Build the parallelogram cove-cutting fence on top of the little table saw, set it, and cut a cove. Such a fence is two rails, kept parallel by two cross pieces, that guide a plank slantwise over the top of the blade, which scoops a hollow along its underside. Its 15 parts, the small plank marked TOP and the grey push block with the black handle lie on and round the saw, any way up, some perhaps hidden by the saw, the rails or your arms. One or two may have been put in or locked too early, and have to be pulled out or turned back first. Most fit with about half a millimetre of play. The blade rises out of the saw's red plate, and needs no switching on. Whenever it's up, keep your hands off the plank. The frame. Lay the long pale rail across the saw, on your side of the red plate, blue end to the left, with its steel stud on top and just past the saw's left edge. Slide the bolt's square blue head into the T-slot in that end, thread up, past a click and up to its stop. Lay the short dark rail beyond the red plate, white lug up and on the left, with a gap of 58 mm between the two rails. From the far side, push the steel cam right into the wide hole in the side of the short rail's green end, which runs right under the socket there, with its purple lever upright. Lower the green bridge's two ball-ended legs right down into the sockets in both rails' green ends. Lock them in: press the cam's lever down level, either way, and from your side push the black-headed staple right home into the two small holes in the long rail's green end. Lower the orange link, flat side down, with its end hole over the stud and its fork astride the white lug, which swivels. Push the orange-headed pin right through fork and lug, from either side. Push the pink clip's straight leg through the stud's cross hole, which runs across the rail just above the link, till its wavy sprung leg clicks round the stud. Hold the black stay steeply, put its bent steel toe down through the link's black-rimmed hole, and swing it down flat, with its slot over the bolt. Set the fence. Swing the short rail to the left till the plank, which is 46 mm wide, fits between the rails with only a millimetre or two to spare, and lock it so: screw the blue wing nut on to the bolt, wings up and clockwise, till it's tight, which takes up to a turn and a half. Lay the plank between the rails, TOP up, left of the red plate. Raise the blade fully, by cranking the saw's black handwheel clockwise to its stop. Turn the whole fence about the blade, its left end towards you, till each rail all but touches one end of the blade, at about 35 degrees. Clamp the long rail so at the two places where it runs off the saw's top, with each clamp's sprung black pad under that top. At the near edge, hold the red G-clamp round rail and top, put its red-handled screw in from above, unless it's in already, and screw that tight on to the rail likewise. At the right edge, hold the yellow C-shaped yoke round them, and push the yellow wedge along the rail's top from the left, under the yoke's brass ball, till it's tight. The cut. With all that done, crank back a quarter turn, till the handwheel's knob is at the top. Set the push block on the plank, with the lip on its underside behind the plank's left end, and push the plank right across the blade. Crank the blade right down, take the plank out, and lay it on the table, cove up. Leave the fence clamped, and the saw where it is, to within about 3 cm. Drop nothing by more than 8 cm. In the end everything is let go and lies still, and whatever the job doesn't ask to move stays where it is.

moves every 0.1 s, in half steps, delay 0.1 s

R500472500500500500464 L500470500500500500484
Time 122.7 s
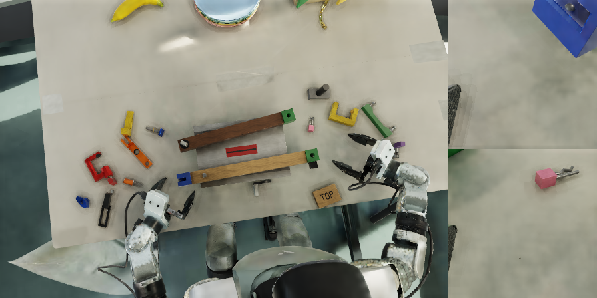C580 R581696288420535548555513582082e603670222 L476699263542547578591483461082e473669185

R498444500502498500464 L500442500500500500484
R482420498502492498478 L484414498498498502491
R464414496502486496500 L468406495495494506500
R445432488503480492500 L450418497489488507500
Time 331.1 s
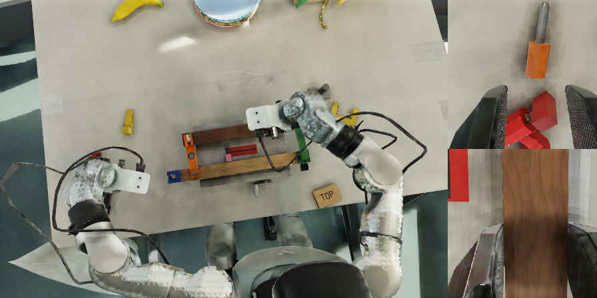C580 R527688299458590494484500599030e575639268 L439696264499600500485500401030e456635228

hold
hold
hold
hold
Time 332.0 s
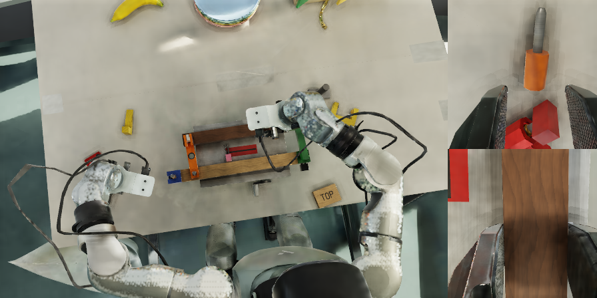C580 R527688299458590494484500599030e575639268 L439700264492600502479500402030e455634227

L496518502501508510500
L496516504501506508500
L496514502499504506500
L496514504
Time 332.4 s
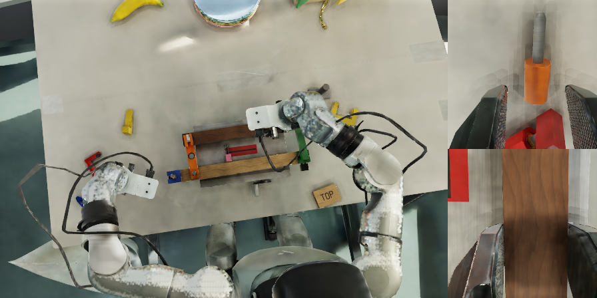C580 R527688299458590494484500599030e575639268 L439704264487599503475499403030e455635227

L498516504
L496514502
L496508500
L498504502
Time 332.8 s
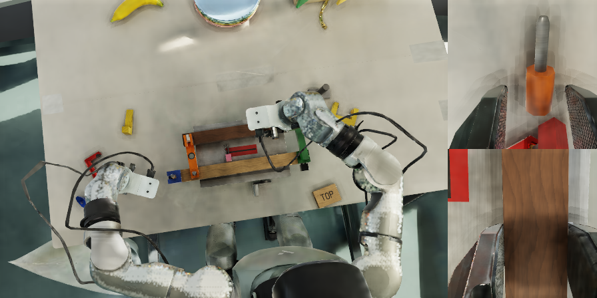C580 R527688299458590494484500599030e575639268 L438706264486599503475499403030e455636228

hold
hold
L498500502500502502469
L498500502500502502469
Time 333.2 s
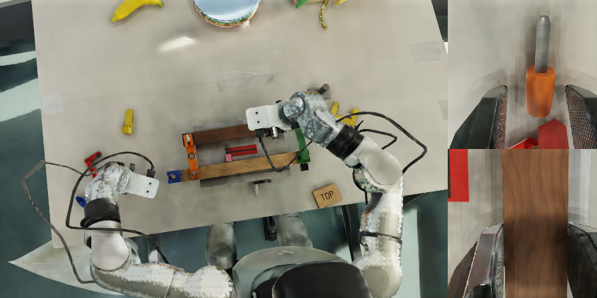C580 R527688299458590494484500599030e575639268 L438706264486599503475499403024e456636228

L500500500500502500483
L500500500500502500487
L500500500500502500487
L500500500500500500487
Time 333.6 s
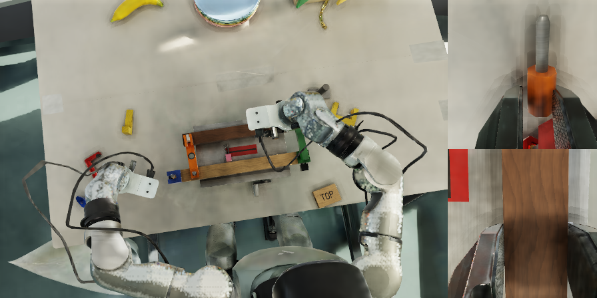C580 R527688299458590494484500599030e575639268 L438706264486599503474499403014e456636228

hold
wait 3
L505468511
L508434519500498498490
L517408544502492496490
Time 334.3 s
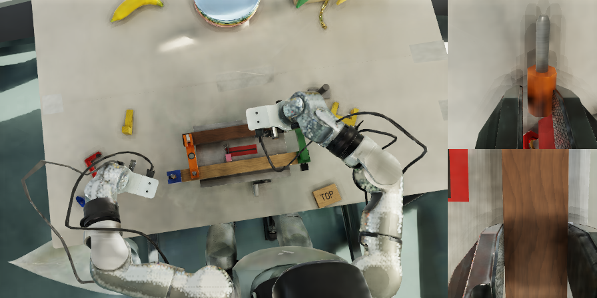C580 R527688299458590494484500599030e575639268 L438703265485599502474498403014e456636228

L528402561503488492490
L532402574503484492490
L534404574501482490490
L541428567501476490490
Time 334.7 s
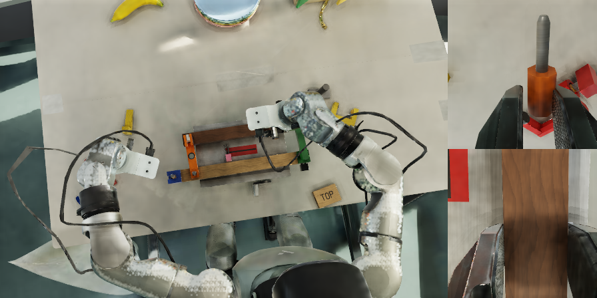C580 R527688299458590494484500599030e575639268 L442687276487599502479499402014e458632233

L546452557501472490490
L553466552501472490490
L561474549503470488490
L568480544503468486490
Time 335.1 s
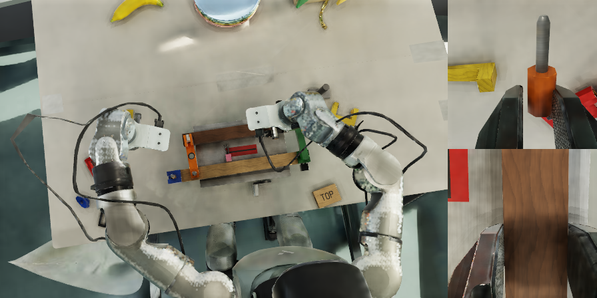C580 R527688299458590494484500599030e575639268 L451679287491600500493499400013e464631243

L567484535503470488490
L550486525503480492490
L540482506505484494490e502474496
L539478494505488494490e494466485
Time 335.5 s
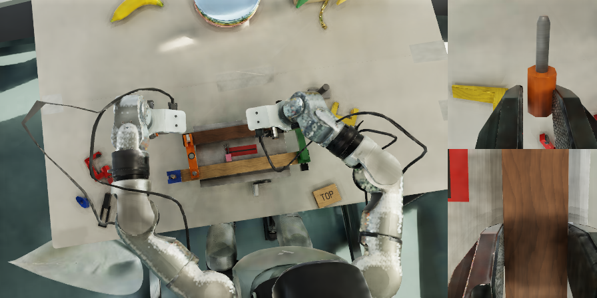C580 R527688299458590494484500599030e575639268 L461677292496600500508500400013e467631246

L540484486501490494490
L534492486499492494490
L529488491500492496490
L525486495502494496490
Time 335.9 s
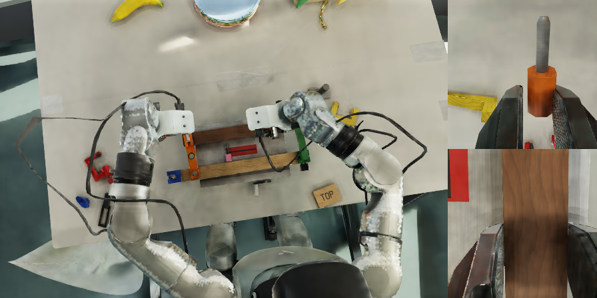C580 R527688299458590494484500599030e575639268 L466675289498600500515500401013e466627244

L523486496
L521486496502496496490
L520486498e504476496
L518486498502496496490e504474496
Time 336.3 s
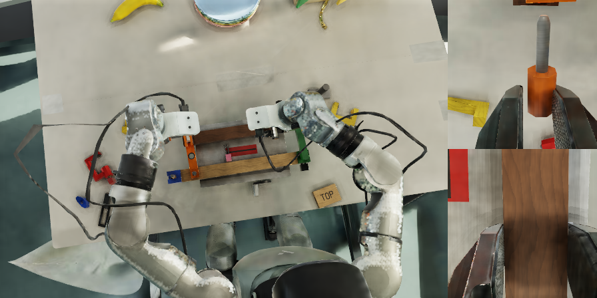C580 R527688299458590494484500599030e575639268 L469674288499600500518500402013e466625243

L512492497
L506500497
L504496502
L506492503
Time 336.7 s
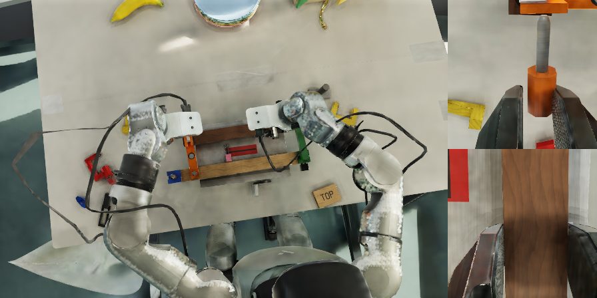C580 R527688299458590494484500599030e575639268 L471674287500600499520499402013e466623243

L504492504
L504492504
L504494504
L504496502
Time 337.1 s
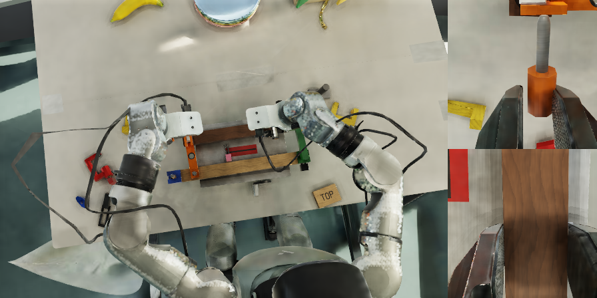C580 R527688299458590494484500599030e575639268 L471673287501600500520500402013e466622243

hold
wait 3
L494500499
L488500497
L484504496
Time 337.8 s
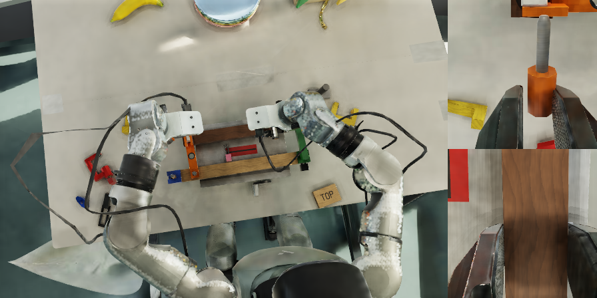C580 R527688299458590494484500599030e575639268 L471673288501600501520500402013e466622243

L484510496
L488518497
L492522499
L494524499
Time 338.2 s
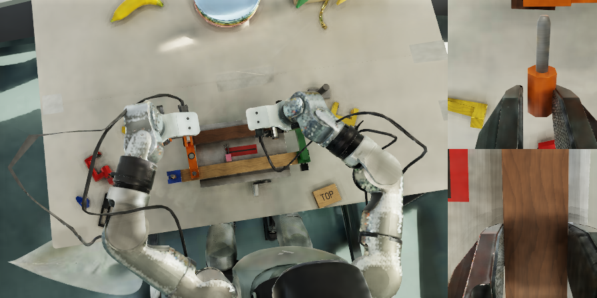C580 R527688299458590494484500599030e575639268 L469674287501600501520501402013e465623242

L494526499
L496526498e504498504
L498526498500500502490e504498504
L496526498
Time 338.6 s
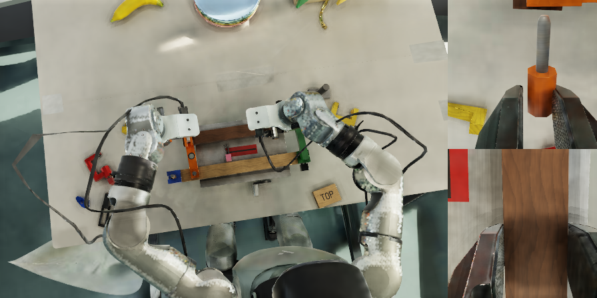C580 R527688299458590494484500599030e575639268 L469678288501600502520502402013e465624243

L496526496
L496520496
L498518498
L498520498
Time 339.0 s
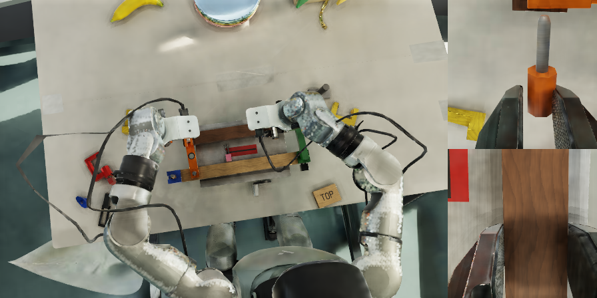C580 R527688299458590494484500599030e575639268 L468681288500600502520502402013e466624243

L498520498
L496514498
L496508498
L496506496
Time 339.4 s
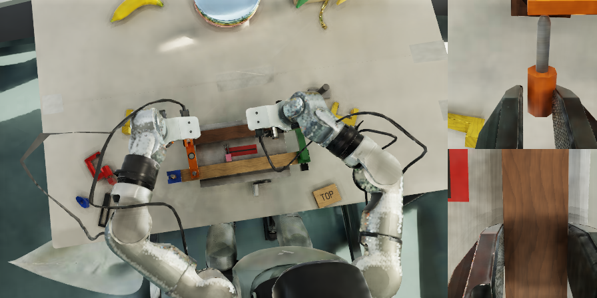C580 R527688299458590494484500599030e575639268 L469683288500600502520502402013e466625243

L496506496
L498506496
L496506496
L498504498
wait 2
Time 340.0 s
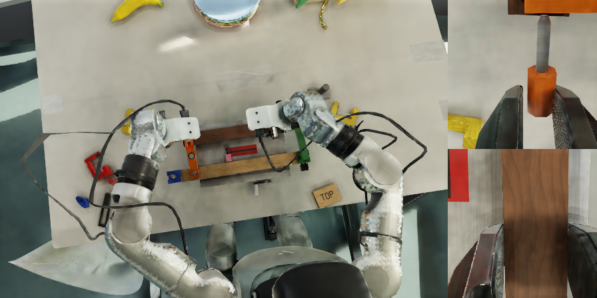C580 R527688299458590494484500599030e575639268 L468684287500600501520501402013e466625243

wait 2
L504500500498500502490
L508498501
L508498501
L508496503
L510496503
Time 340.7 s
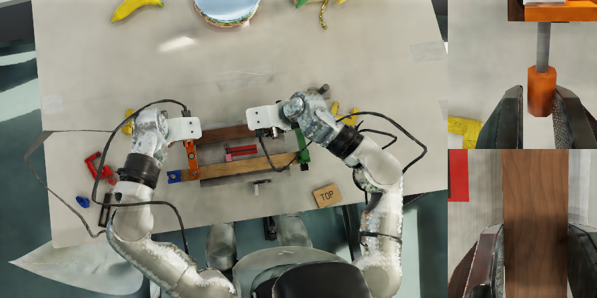C580 R527688299458590494484500599030e575639268 L469684288499600500520500402013e466625244

L510496503
L510496503
L508498503
L506498501
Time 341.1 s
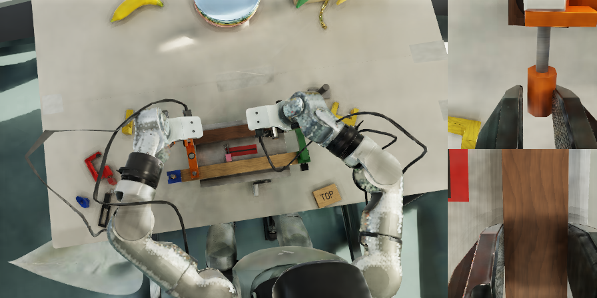C580 R527688299458590494484500599030e575639268 L470684288499600500521500402013e466625244

L506498501
L508498501
L506498501
L506498501
L504498500
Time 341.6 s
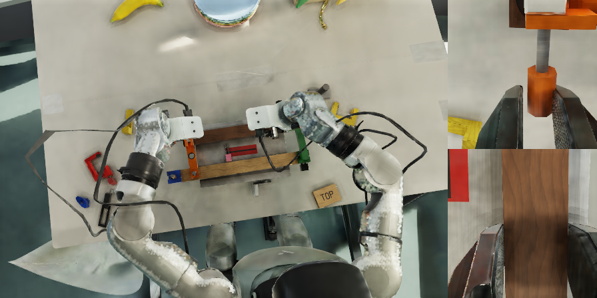C580 R527688299458590494484500599030e575639268 L470684288499600500520501402013e467625244

hold
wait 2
L506500503
L512500503
L510500501
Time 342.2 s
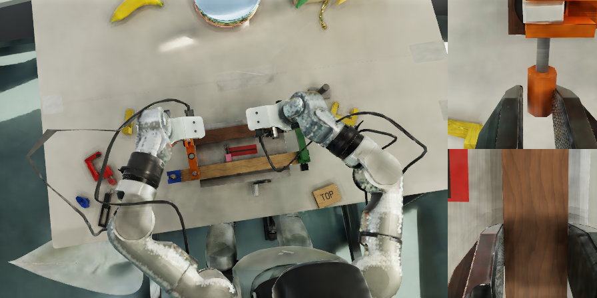C580 R527688299458590494484500599030e575639268 L471684288499600500520501402013e467625245

L512500501
L518500502
L516500502
L516500502
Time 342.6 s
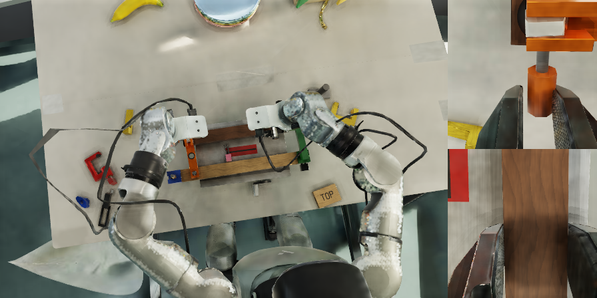C580 R527688299458590494484500599030e575639268 L473684289499600501520501402013e467625245

L514500502
L512500501
L514500502
L516500502
